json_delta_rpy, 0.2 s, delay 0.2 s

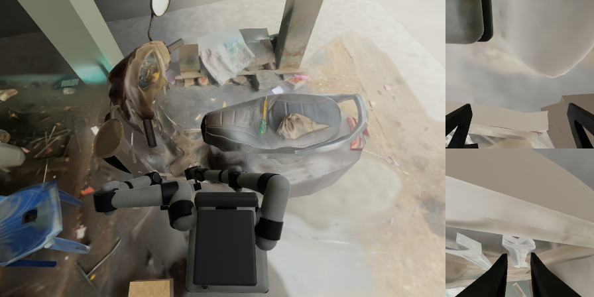R 385 230 -404, 47 25 -84, -35 93 8, 22. L 201 330 -316, -2 0 -100, -5 100 0, 89. Camera -177 -9 975, 47 3 -88, 2 -100 -2

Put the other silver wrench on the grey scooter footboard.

{"right": {"grip": 0.41}}
